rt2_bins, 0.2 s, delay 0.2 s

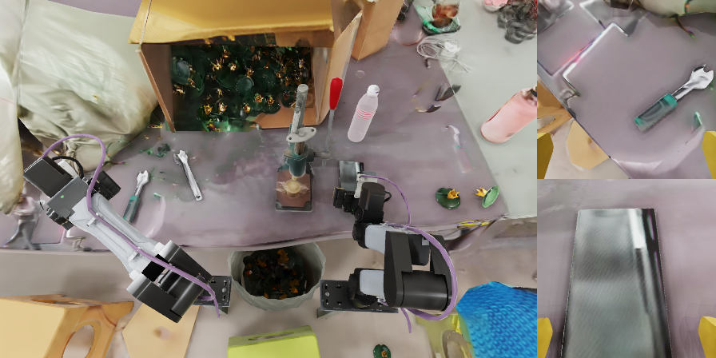R 306 -248 34, 77 -7 -63, -8 -100 1, 92. L 179 478 211, 36 43 -83, 76 -65 0, 93. Camera -114 17 929, 46 1 -89, 4 -100 0

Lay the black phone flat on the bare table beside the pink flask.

0 130 128 121 128 129 128 0 128 128 128 128 128 128 0
